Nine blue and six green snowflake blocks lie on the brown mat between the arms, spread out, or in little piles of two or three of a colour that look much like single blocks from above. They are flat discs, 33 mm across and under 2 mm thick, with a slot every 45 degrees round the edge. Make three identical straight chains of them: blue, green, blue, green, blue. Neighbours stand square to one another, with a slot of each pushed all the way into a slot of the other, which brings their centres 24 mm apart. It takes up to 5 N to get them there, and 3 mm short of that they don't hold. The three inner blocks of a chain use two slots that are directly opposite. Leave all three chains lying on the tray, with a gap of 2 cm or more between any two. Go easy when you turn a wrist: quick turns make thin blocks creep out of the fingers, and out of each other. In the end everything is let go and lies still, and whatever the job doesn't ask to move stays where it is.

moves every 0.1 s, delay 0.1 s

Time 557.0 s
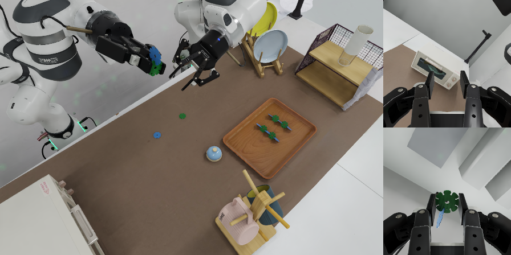C557 R486581336569495428562555555032e333602405 L490623365434527430428450549043e512603526

R500500498511499489490 L478546531516497493500
R499500498514499486490 L478546531516497493500
R499500497516499483490 L479547531517496493500
R499500497518499481490 L480546530516496492500
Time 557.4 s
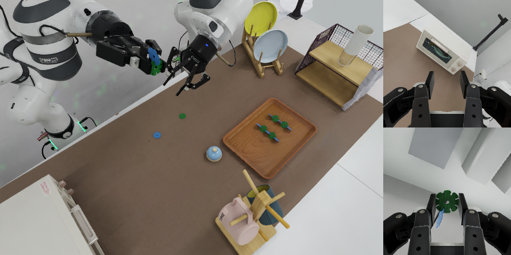C557 R486581336569495428567540562032e333602405 L485636370439543434423449538043e510602530

R499500497519499480490 L480547530516496492500
R499500497520499480490 L480547530516496492500
R499500497519499480490 L481546529516496493500
R499499497519500480490 L482547529516495493500
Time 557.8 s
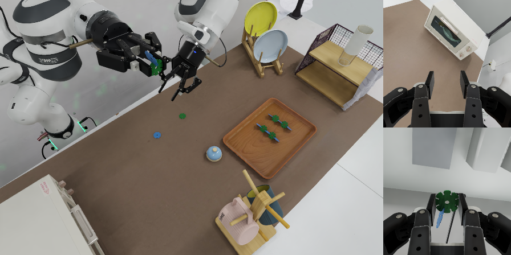C557 R486581336570496429571512569032e332602404 L480648376446559439417451526043e509602532

R498499497520500479490 L482548528516495492500
R498499497519500480490 L484547528515495492500
R498499497519500480490 L484548527515495492500
R498500496520500480490 L485549526516494492500
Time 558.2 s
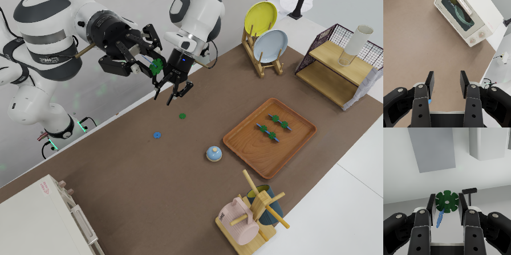C557 R486581336570495429570483570032e332602403 L475660381455571447412454514043e507602532

R498500496519500480490 L486548525515494492500
R498500496520500480490 L487549523516494492500
R498500497520499479490 L487552521516494492500
R498500497519499480490 L488552519516494492500
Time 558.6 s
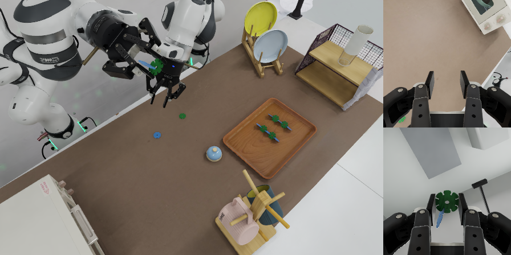C557 R486581336570496429562455564032e332602403 L470672387464582455408461501043e506602531

R498500497519500480490 L489554518517494492500
R498500497520500480490 L489555518517493491500
R498501497519500480490 L490552517517494492500
R498501497520500480490 L490552516517493492500
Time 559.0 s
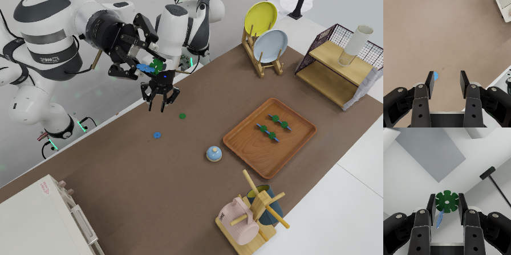C557 R486581336570495429549432554032e332602402 L467685391475590465405470489043e505603527

R498501497520500480490 L491552514517493492500
R498501497519499480490 L491550512517493492500
R498501497520499480490 L490551511517494491500
R498501497520499480490 L489553510517493491500
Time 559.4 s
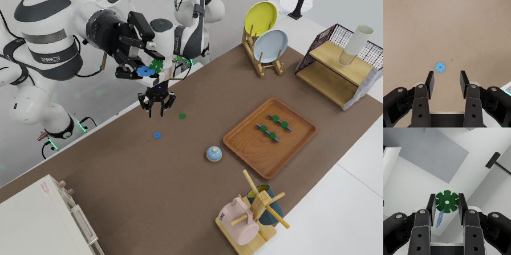C557 R486581336571495429532414538032e332602401 L465699395486596477404481478043e505605520

R498501497520500480490 L489552509516493491500
R498501497520500480490 L491553508516493491500
R498501497520500480490 L493554507517493491500
R498502497520500480490 L495552506516493490500
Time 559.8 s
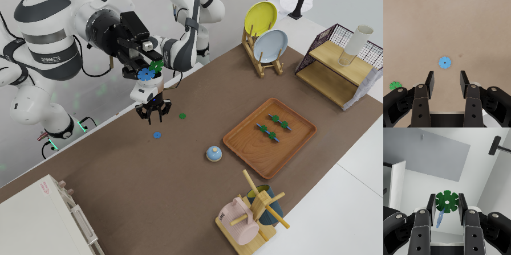C557 R486581336571495430513403520032e331603401 L462713397496599489405493469043e504609510

R498502497520500480490 L497548504512495493500
R498502497519500481490 L497542502509497496500
R498502497517500483490 L499536503506499497500
R497502497514500486490 L501528504504500498500
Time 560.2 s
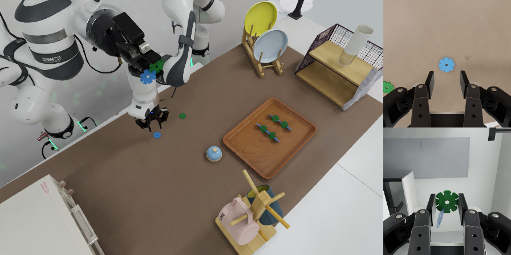C557 R486581336571494429493400500032e331603400 L461726397502600499407502464043e502614500

R497502498514500486490 L501522504503500498500
R497502498514500487490 L500519504
R497502498513500487490 L500517504
R498503497513500488490 L500517504
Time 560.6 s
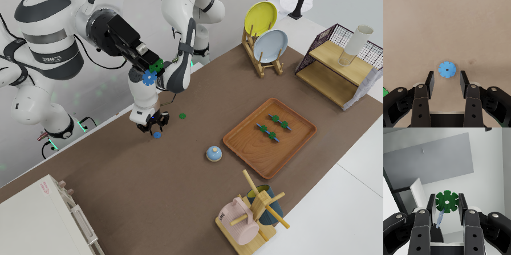C557 R486580336571494430478403486032e331603400 L461731397503600501407503463043e502617497

R498503497512500489490 L500516504
R498503497517500484490 L500517505
R498503498523499478490 L500517505
R497503498523499478490 L500514505
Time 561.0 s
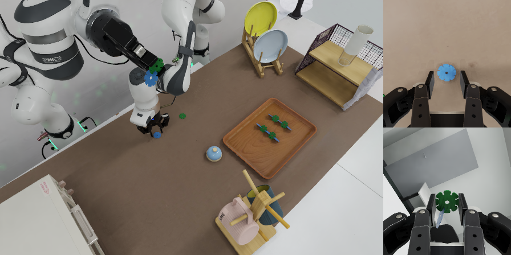C557 R486580336571494430465410473032e331603399 L461734397503600501407503463043e502618496

R497503498520499480490 L500511505
R497503497513500488490 L501509506
R497503498508501493490 L501507506
R497503498504501497490 L501507506
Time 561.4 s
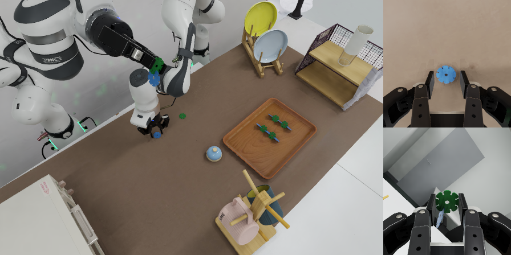C557 R486580336571494430451424457032e331603398 L461735397503600501407503463043e502618495

R498503498503501499490 L501507506
R498504498 L501507506
R498504498 L501505505
R498504498 L501503504
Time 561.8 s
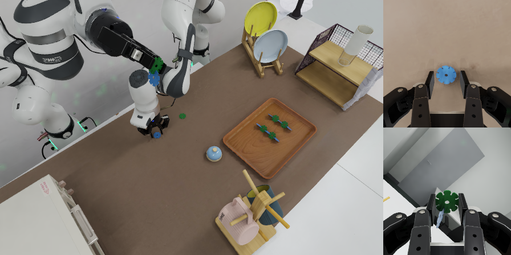C557 R486580336571493430449426456032e331603398 L461737397504600501407504464043e502619495

R498504499 L501500503
R498503500 L501499502
R499502500 L501498502
L501498502
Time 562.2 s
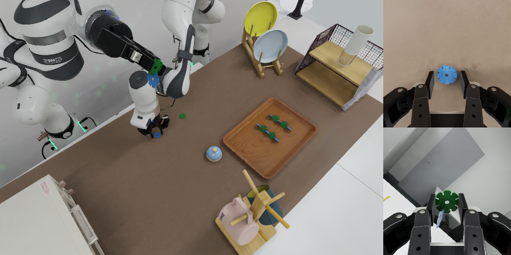C557 R486581335570494429449426456032e330603397 L461738398504600502407505464043e502619494

L501498501
L501498501
L501498501
L501498500
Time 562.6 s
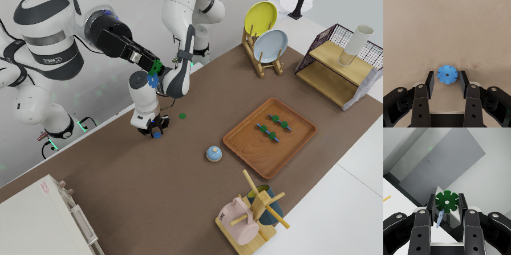C557 R486581335570495429449427455032e330603397 L461738398504600502407505464043e502619494

L501498500
L501498500
L501498500
L500498500
L500499501
L500501501
L500503501
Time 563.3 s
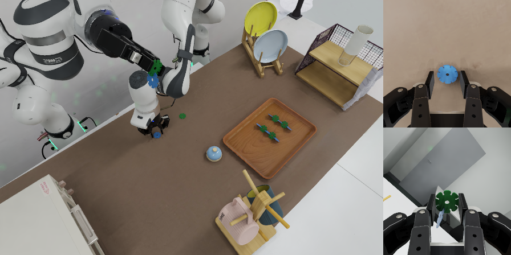C557 R486581335570495429449427455032e330603397 L461737398504600502407505464043e502619494

L500505501
L500506501
L500506501
L499506501
L499506500
L499507500
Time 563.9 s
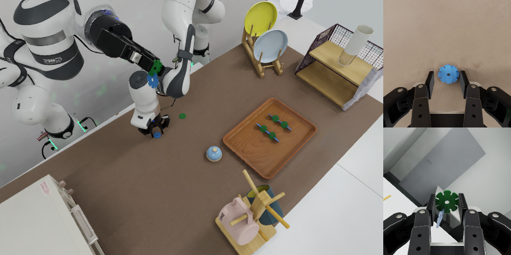C557 R486581335570495429449426455032e330603397 L461738399505600503407506464043e502619494

L498507499
L498507499
L498507498
L498506498
L498506498
L498506498
L497506498
L497505497
L498504497
L498503498
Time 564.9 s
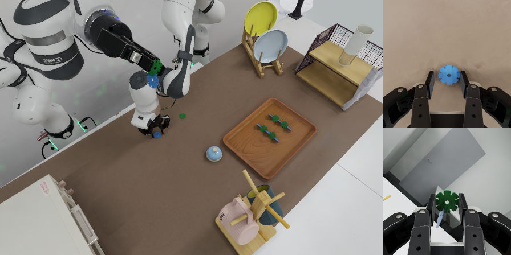C557 R486581335570495429449426455032e330603397 L461739399505600502407505464043e502619494

L499502498
L499501499
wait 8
L499501499500500500495
L498500498500500500495
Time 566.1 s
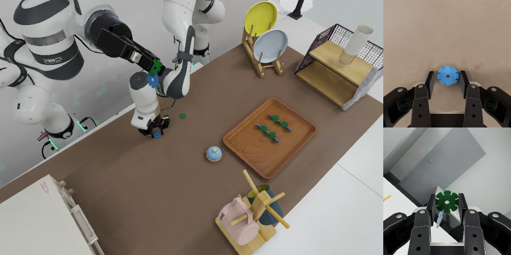C557 R486581335570495429449426455032e330603397 L461739399504600502407505464042e502619494

L497500498500500500490
L499500499500500500495
L500501499501500500495
hold
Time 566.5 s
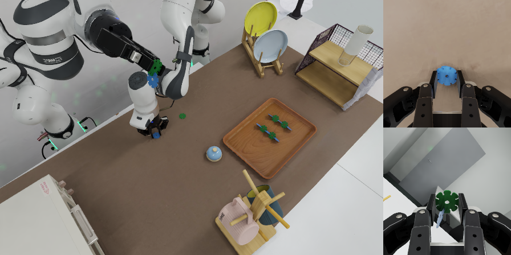C557 R486581335570495429449427455032e330603397 L460739398504600501407504464033e501619494

L502495501501500500494
L502488501501500500494
L502487501501500500495
L502486502
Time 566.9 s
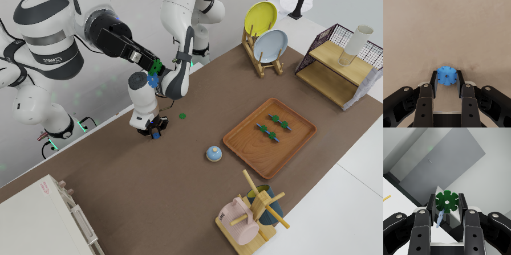C557 R486581335570495429449427455032e330603397 L460739398504600501407504464032e501619494

L502488502
L502491503
L502491504
L502491504
L502491504
L502491504
L502491504
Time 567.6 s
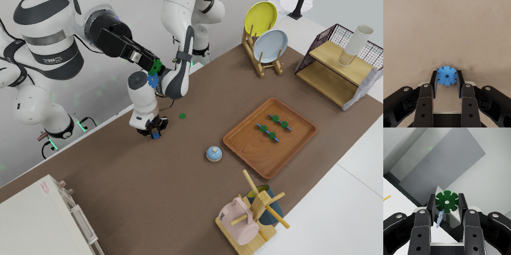C557 R486581335570495429449427455032e330603397 L460738397504600501407504464032e501619494

L501492504
L501492503
L500493503
L500495504
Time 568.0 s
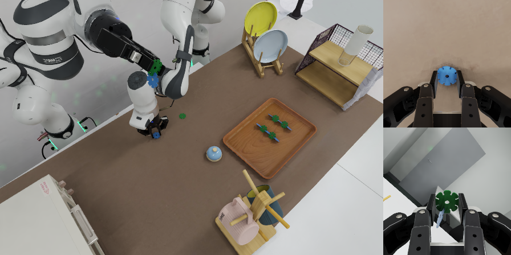C557 R486581335570495429449427455032e330603397 L460737397505600502407505463032e501619494

L499496504
L499499503
L500501503
L500502503
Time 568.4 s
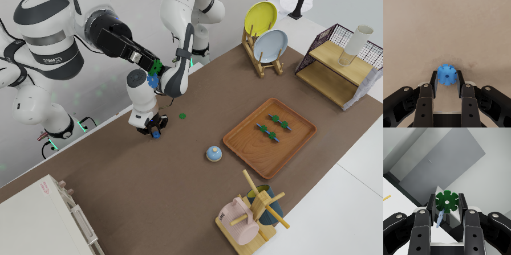C557 R486581335570495429449426455032e330603398 L460736397505600502407505464032e501619494

L500502503
L500502502
hold
hold
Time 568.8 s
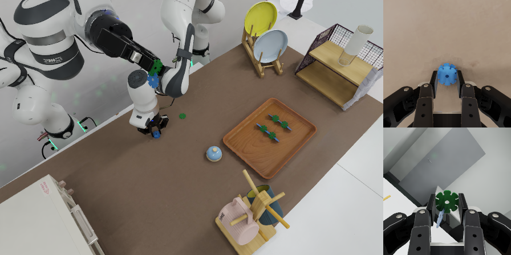C557 R486581335570495429449426455032e330603398 L460736398504600503407505464032e501619495

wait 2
L498499505
L496499511499500502490
L493500520498500503490
L493500524498500503490
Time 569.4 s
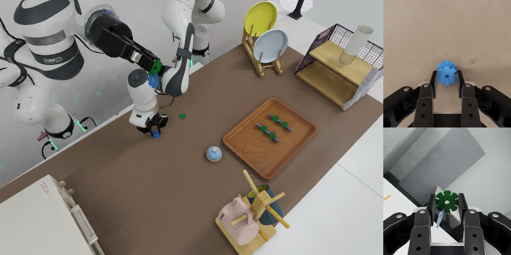C557 R486581335570495429449426455032e330603398 L459736400503600502407504464032e502618496

L496500521
L497500519
L498500516499500501490
L497501513
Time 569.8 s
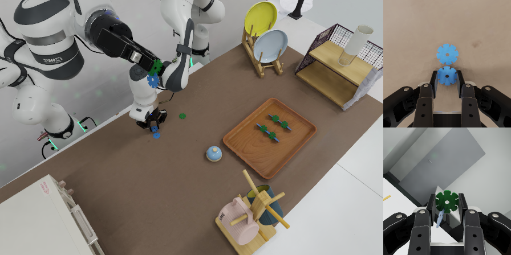C557 R486581335570495429449426455032e330603398 L457737406501600501407501464032e502615500

L497502511
L497503509
L498503506
L498503503
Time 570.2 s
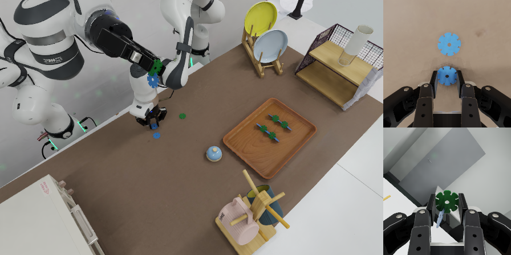C557 R486581335570495429449426455032e330603398 L457737410500600501406501465032e502613502

L498503501
L498503499
L498503499
L498503498
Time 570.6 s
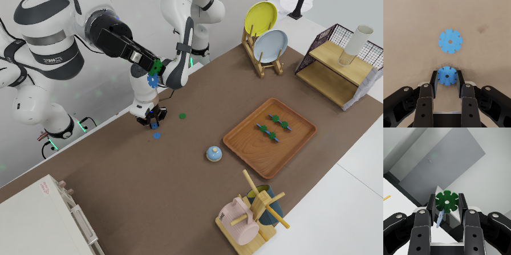C557 R486581335570495429449426455032e330603398 L457738411500600501406501465032e502613502

L498503498
L498503497
L498503497
L498504497
L498503497
L499503497
L498503496
L498502496
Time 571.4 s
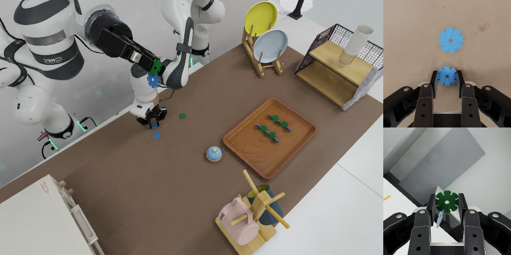C557 R486581335570495429449426455032e330603398 L457739411500600501406500465032e502613502

L499502496
L499503497
L499503497
L499503497
L499503497
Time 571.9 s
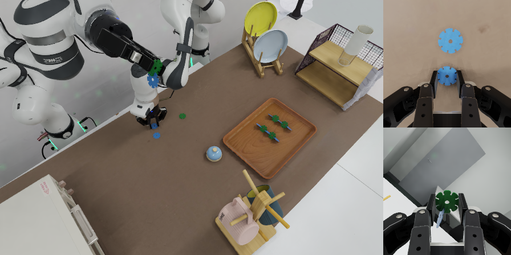C557 R486581335570495429449426455032e330603398 L456739411500600501407500464032e502613502

L499502497
L499501497
L499501497
L500501498
L500501498
hold
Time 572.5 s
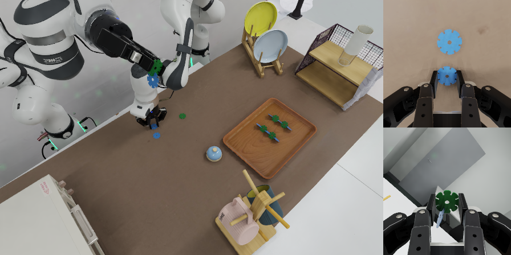C557 R486581335570495429449426455032e330603398 L456739410500600501407500464032e502614502

hold
hold
hold
hold
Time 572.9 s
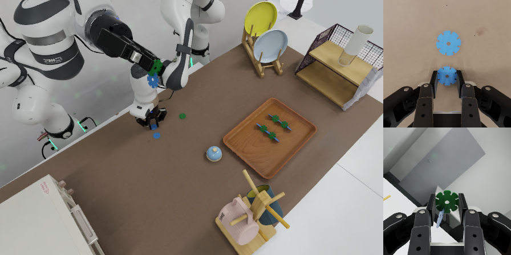C557 R486581335570495429449426455032e330603398 L456739410500600500407500464032e502614501

L501501501
L501501501
hold
L500501501500499500514
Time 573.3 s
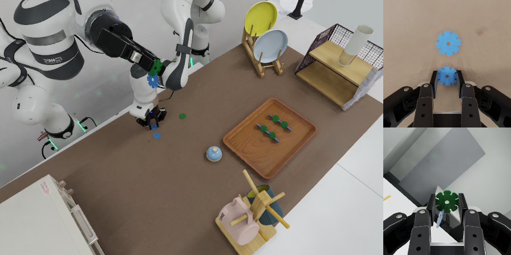C557 R486581335570495429449426455032e330603398 L456739410500600500407500464032e502614501

L500501501500499500506
L500501501500500500506
hold
L501499501500500500494
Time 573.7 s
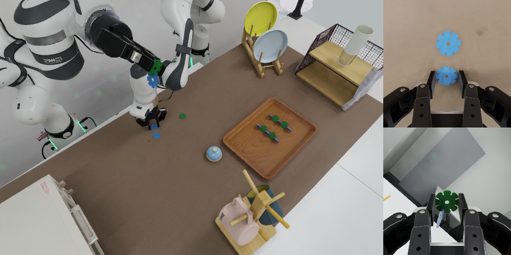C557 R486581335570495429449426455032e330603398 L456739410500600500407500464038e502614501

L501497502500500500495
L501497502500500500495
L501498502
L501498502
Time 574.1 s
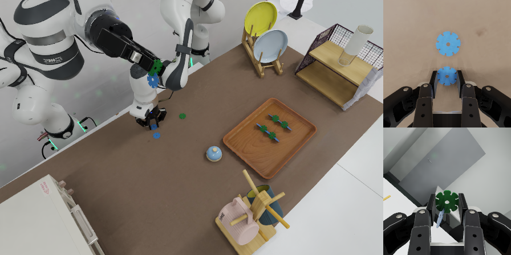C557 R486581335570495429449426455032e330603398 L456739409500600500407500464033e502614501

L501498502
L501498502
L501498502
L501498502
L501498502
L501498502
L501498502
L501498502
L501498502
L501498502
L501498502
L501498502
L501492502500500500468
L501486502500500500468
L500470501500500501469
L499456500500500501469
